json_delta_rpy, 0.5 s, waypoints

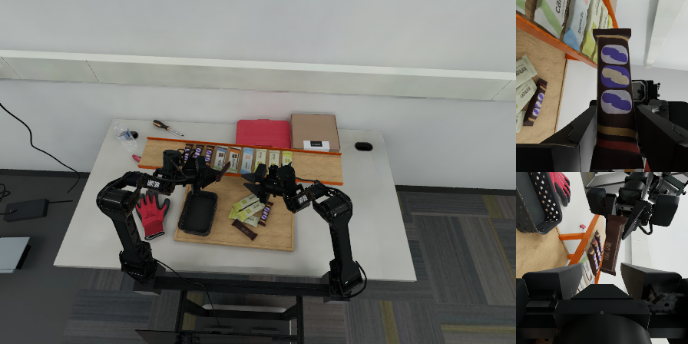R 350 21 260, 28 94 -20, 17 16 97, 50. L 359 130 269, 31 -90 -30, 16 -27 95, 28. Camera -164 -39 1213, 51 1 -86, 7 -100 3

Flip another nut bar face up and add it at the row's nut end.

{"right": {"position": {"x": -44.4, "y": 5.6, "z": -58.0}, "rotation": {"roll": -27.2, "pitch": -5.7, "yaw": 23.3}, "grip": 0.63}, "left": {"position": {"x": 60.5, "y": 72.7, "z": -8.8}, "rotation": {"roll": 24.5, "pitch": -8.9, "yaw": 0.2}, "grip": 0.17}}
